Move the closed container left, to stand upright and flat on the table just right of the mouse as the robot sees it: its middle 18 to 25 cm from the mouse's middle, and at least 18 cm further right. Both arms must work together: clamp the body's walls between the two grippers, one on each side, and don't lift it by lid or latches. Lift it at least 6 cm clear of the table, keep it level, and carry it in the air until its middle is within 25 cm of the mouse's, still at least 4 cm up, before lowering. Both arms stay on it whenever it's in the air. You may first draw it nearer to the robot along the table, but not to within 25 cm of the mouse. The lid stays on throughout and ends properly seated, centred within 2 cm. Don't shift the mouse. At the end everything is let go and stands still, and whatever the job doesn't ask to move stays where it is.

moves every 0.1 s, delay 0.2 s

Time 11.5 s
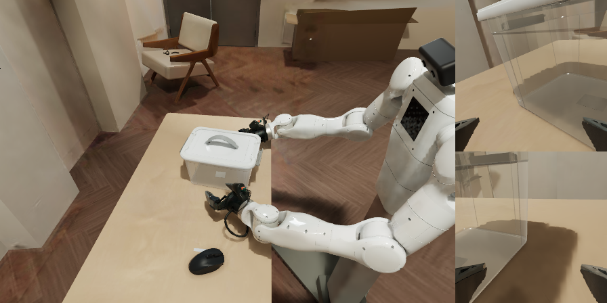C540 R505697497405525479480507598084e633656477 L490695427439522577580517558084e600660348

R485505494503498503500 L484506511501489499500
R489503492 L491504511501493499500
R493503489501499500500 L497502512500497499500
R495502489 L499501510500498500500
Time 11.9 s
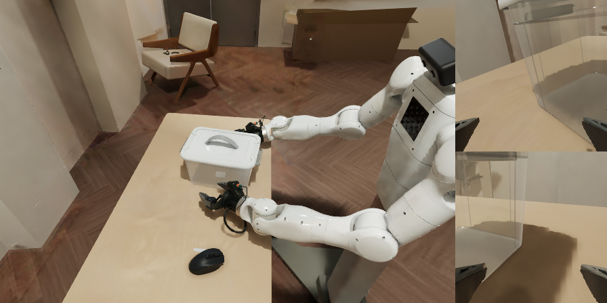C540 R500699497405522478478501598084e626654477 L483697429428521566570517570084e599659354

R496500492 L499501508
R497500492 L501501507
R498499492 L501500506
R498500491 L502500508
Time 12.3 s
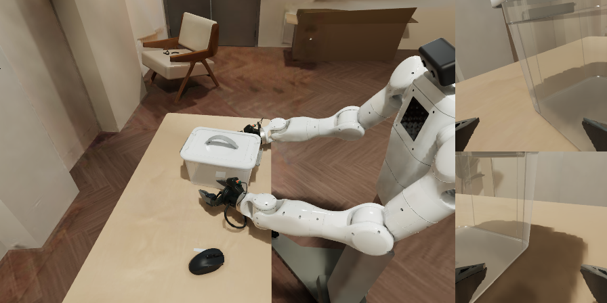C540 R498699494405522478477500597084e625654476 L483697433427521564568517572084e598658358

R499501489 L503500510
R499501487 L504500511
R499501487 L505499510
R499501488 L506499510
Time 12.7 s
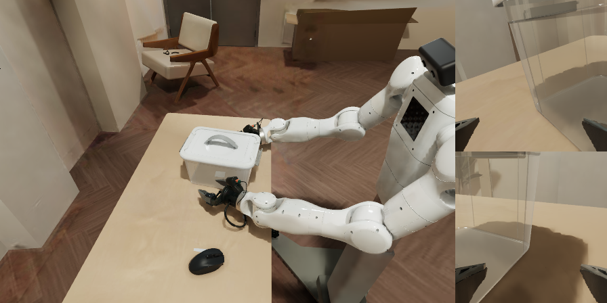C540 R498699494405522480479499598084e625654476 L482698433425521563566517573084e598658359

R499501488 L506499510
R499501488 L506499510
R499501488 L506499510
R499501488 L506499510
R499501488 L506499510
R499501488 L506499510
R499497488 L506495510
R499493488 L506491510
R499482488 L506479510
R499472489 L505469510
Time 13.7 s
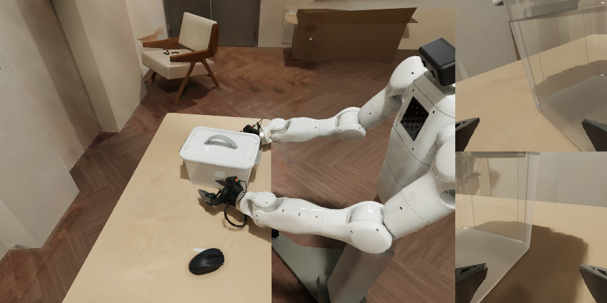C540 R498699493405523480479500598083e626654476 L482697433425522562566517573083e598658359

R499467490499498502500 L505464510501503501500
R498468489499498502500 L506465509501503501500
R499473489 L506470509502503501500
R499477489500498502500 L505475510502503501500
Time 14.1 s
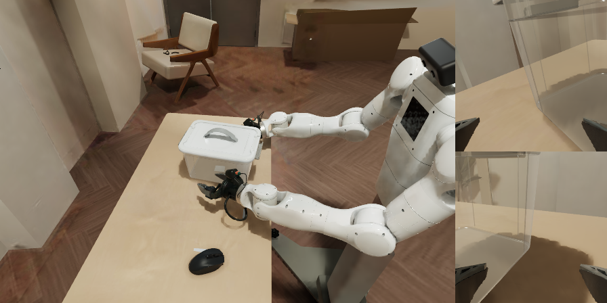C540 R498689493405523480480500598083e630655477 L482688433425523562566518573083e600659357

R499487489 L506486510
R499495489499497501500 L506492509
R500499489499497500500 L506496509
R499499489 L506496509
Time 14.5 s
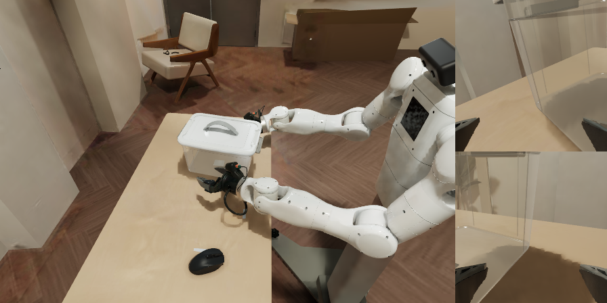C540 R498682493404522481480499598083e632655477 L482681433425522562566518573083e600659356

R499497489 L506496508
R499497489 L506496508
R499498489 L505497509
R499498489 L505497509
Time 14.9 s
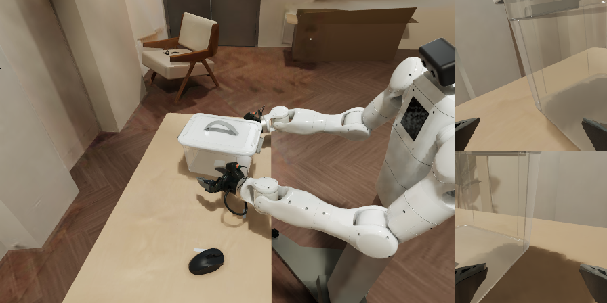C540 R498683493405523480480499598083e632655477 L482681433425522562566518573083e601659356

R499498489 L505497509
R499498489 L505496509
R499498489 L505496509
R499498489 L505496509
R498496484499497501500 L506494507
R498494479499497501500 L507492505501501500500
R497495465499495501500 L509493492501500500500
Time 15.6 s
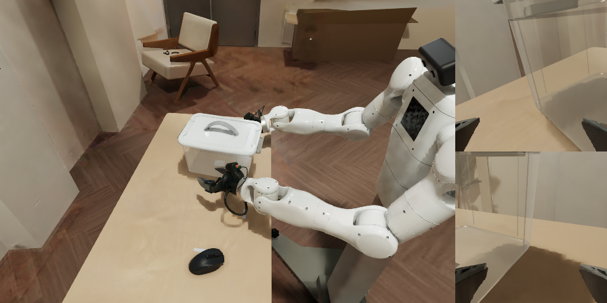C540 R498682493405523480480499598083e632656477 L482681433425523562566518573083e601660356

R497498453498494501500 L511495479502499500500
R498499459498494500500 L510497486
R499499461499494500500 L511497488501501500500
R498499456499494501500 L512494482501501501500
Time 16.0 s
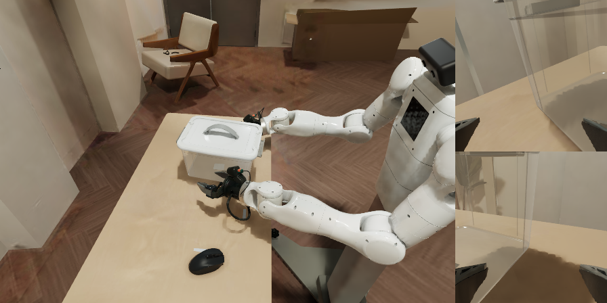C540 R497681485405522478477499597083e633657475 L483680425422523559563518576083e605661352

R498500450498493501500 L511496475502500500500
R498499450498493500500 L512497476502499500500
R498498450499493500500 L512496475501499500500
R499497450499493501500 L512497475501499500500
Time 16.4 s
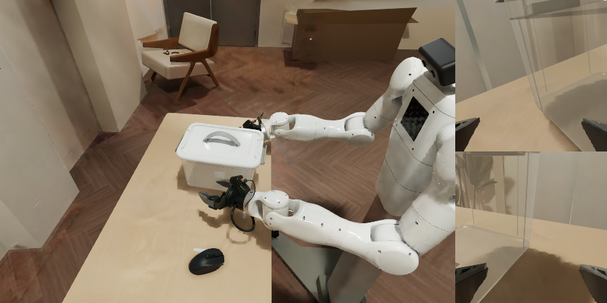C540 R496682474406523474473499596083e633658472 L485680413420523556560518578083e610663346

R499498450498493501500 L511497475502500500500
R499499450498493501500 L511497475502500500500
R499498452498493501500 L510497477501500501500
R500507456498494501500 L510506481501500501500
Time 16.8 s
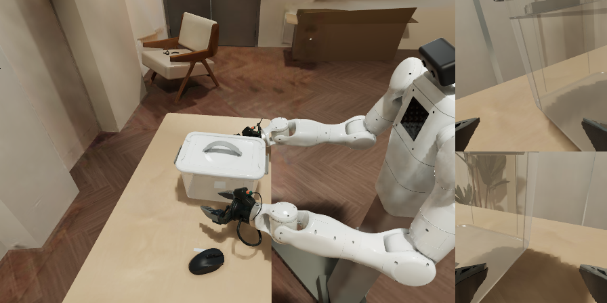C540 R495682460408523469468499595083e633660468 L487680398417523552556518581083e616664340

R500516458499494500500 L510515484502500500500
R501514467499495500500 L508514493
R500512477498496501500 L506516502
R500515483498497501500 L505517508501503500500
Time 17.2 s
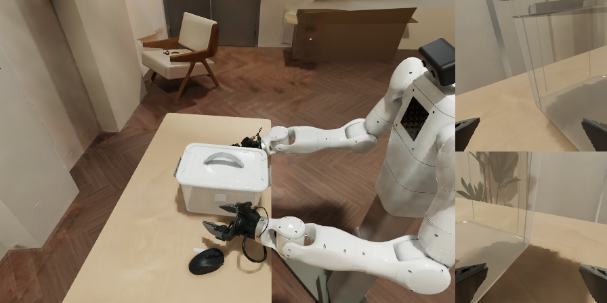C540 R495687448409523465464499593083e631660464 L489684387415522548552518583083e620663335

R501516483498497500500 L506518508501503499500
R500511484499497500500 L505513511501503500500
R500508485 L504510512
R500507485499497501500 L503508513
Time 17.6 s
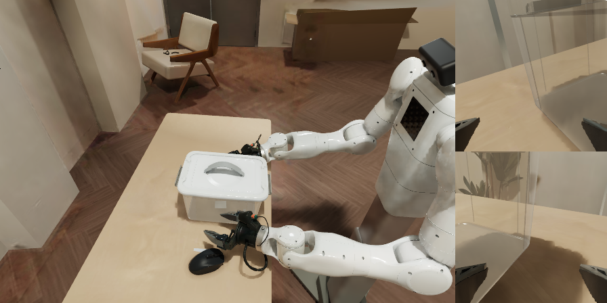C540 R495693446409523464463499593083e630660462 L489691385415523548552518583083e620663335

R501506485498497500500 L503505513
R501503485498497500500 L503502513502503500500
R500502484498497501500 L504502513502503500500
R500503484499497501500 L504503513501503501500
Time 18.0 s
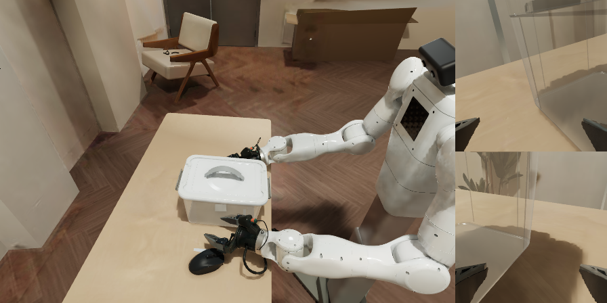C540 R495697446409523464463499593083e629660462 L489695385415523548552518583083e620663336

R501505484 L504504513501503501500
R501503484 L504502514502503500500
R501501484 L504500514502503500500
R502501484498497500500 L504499513
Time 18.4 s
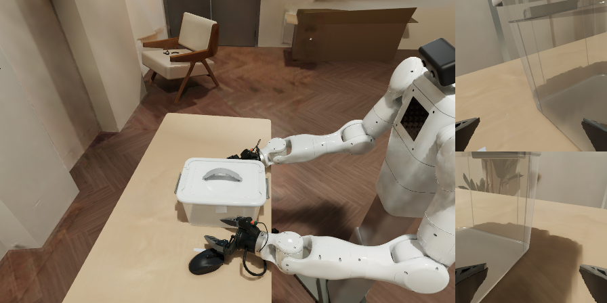C540 R494699446409522464463499593083e628660462 L489697384415522548552518583083e619663336

R502501484498497500500 L505499513
R502501485499497499500 L505499512
R502501485499497499500 L505499512
R502500484499497500500 L505499513
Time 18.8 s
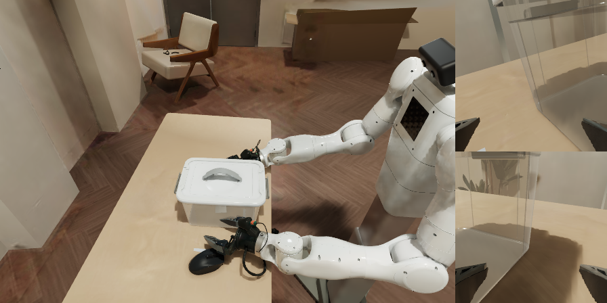C540 R494699446409522464463499593083e628660461 L489697384415522548552518583083e619663336

R502500485499497500500 L505499513
R502500485499497500500 L505499512
R502500485499497500500 L505499512
R502500485499497500500 L505499513
R502500485499497500500 L505499513
R502500485499497500500 L505499512
R501500490499497500500 L503499508
R500500495499497500500 L502499503
R501498506 L500497492
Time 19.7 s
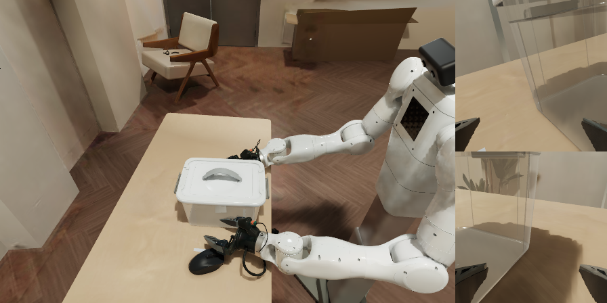C540 R494699446409522464463499593082e627660462 L489697384415522548552518584083e619663336

R501496517 L498494481
R512489521 L509489476
R523485517 L521485479
R519491506 L518492489
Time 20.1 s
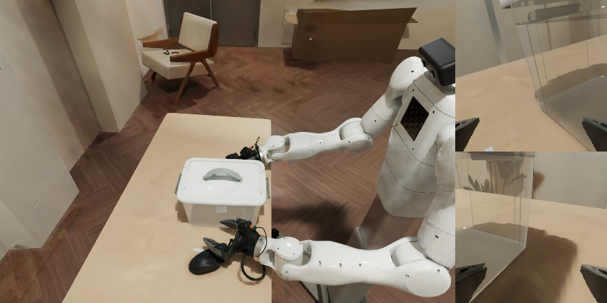C540 R495698450410522462461500592084e628659464 L489696380417521551554517582084e619663333

R518495501 L518495494
R520495498 L522495497
R522498500 L522497497
R517497500 L517497497
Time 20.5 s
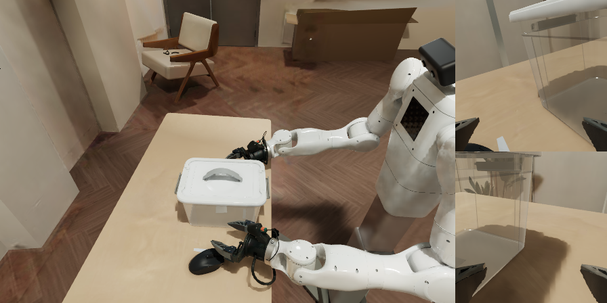C540 R503694453410522462461499592084e636661466 L497692377417521551554517582084e627662329

R512498500 L512498497
R510499500 L510499497
R510500500 L509500497
R509501500 L509500498
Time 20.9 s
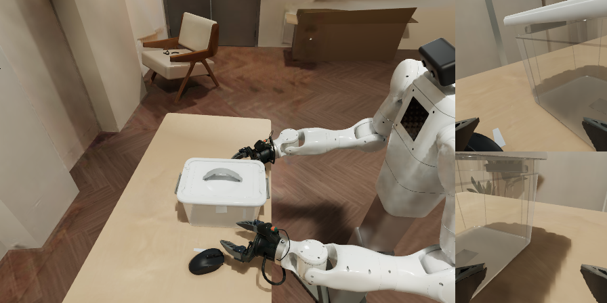C540 R509693452410522461460499592084e643661467 L503691376417521551555517582084e633662328

R508501500 L508499498
R508501500 L508499498
R509500500 L508499498
R506500500 L506500498
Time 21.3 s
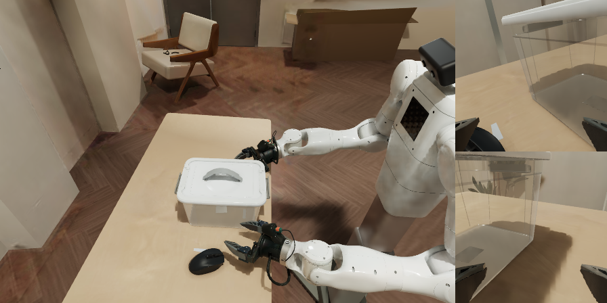C540 R512693452410522461460499592084e646662467 L506691376417521551555517582084e636661327

R503501500 L502500499
hold
hold
hold
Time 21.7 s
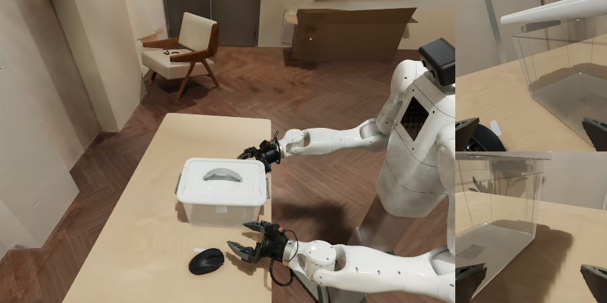C540 R514693452410522462460500592084e648662467 L508691375417521551555517582084e638661327

hold
hold
hold
hold
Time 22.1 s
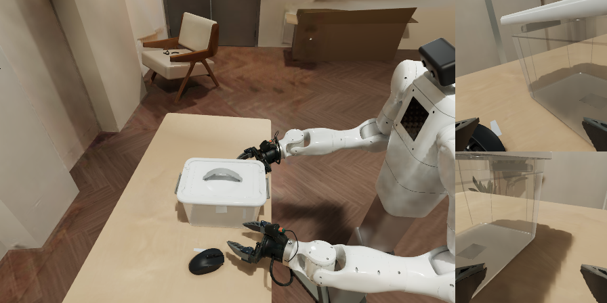C540 R514693452410522462461500592084e648662467 L508691375417521551554517582084e638661327

hold
hold
hold
hold
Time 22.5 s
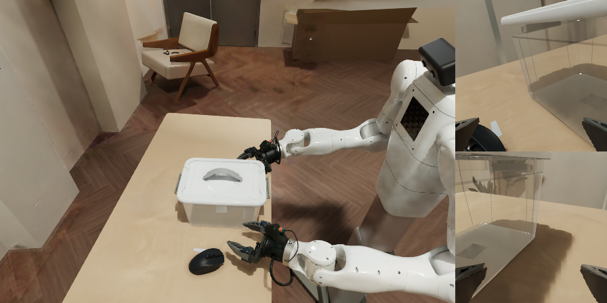C540 R514693452410522462461500592084e648662467 L508691375417521551554517582084e638661327

hold
hold
hold
hold
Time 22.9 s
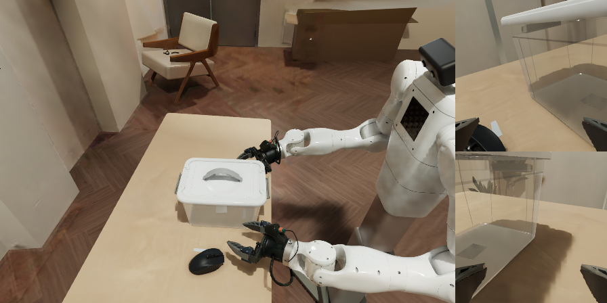C540 R514693452410522462461500592084e648662467 L508691375417521551554517582084e638661327

done
